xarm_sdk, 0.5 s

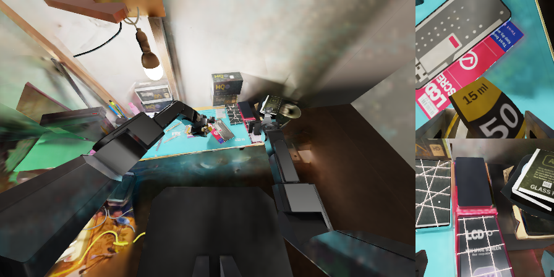R 613 -262 122, 85 -8 -53, -1 -99 12, 99. L 594 35 71, 5 -50 -86, -99 11 -12, 67. Base. Camera 220 25 634, 50 0 -87, -1 -100 0
right.set_servo_cartesian([613.2, -262.0, 121.8, 167.0, -57.2, 10.3])
right.set_gripper_position(843)
left.set_servo_cartesian([593.8, 35.3, 71.3, -171.8, -29.3, -100.5])
left.set_gripper_position(567)
base.move(0.0, 0.0, 0.0)

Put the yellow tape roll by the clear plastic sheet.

right.set_servo_cartesian([613.3, -262.0, 121.9, 167.0, -57.2, 10.3])
left.set_servo_cartesian([592.3, 54.4, 77.2, -172.3, -29.4, -95.4])
left.set_gripper_position(524)
base.move(0.0, 0.0, -0.1)
